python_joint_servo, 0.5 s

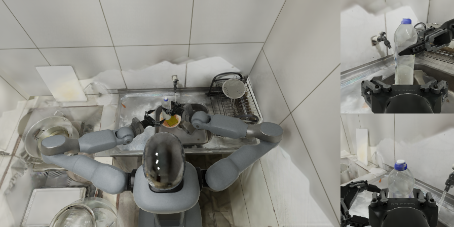R joints 28 34 -75 123 93 -10 20, 518 4 324, 65 66 -38, 71 -70 -1, 61. L joints -32 -22 97 -128 -81 -6 -17, 482 39 269, 67 -67 -31, -71 -71 0, 101. Camera -193 -18 1344, 53 -1 -85, -3 -100 -1
right.servo_j([0.487, 0.590, -1.317, 2.150, 1.626, -0.180, 0.354])
right.gripper.move(0.061)
left.servo_j([-0.551, -0.378, 1.693, -2.230, -1.412, -0.101, -0.302])
left.gripper.move(0.101)

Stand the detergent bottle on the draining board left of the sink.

right.servo_j([0.486, 0.608, -1.313, 2.136, 1.627, -0.179, 0.360])
right.gripper.move(0.045)
left.servo_j([-0.550, -0.385, 1.691, -2.226, -1.416, -0.102, -0.305])
